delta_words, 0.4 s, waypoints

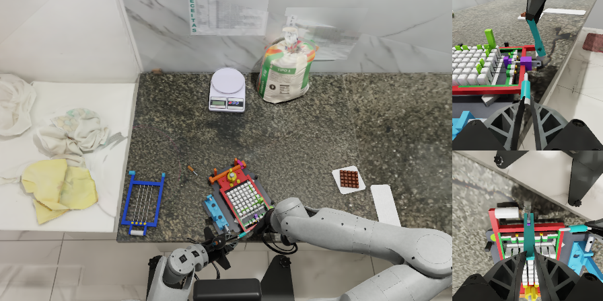R 153 1126 332, -16 95 27, -88 -2 -47, 13. L 59 1187 292, 73 51 46, 51 5 -86, 10. Camera 1236, 2 88 47, 100 -2 0

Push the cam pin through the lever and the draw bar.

R right 2 down 11 near 7 ccw 1 tipright 1 close 13 L right 23 down 10 near 1 tipnear 1 cw 1 tipleft 3 close 10
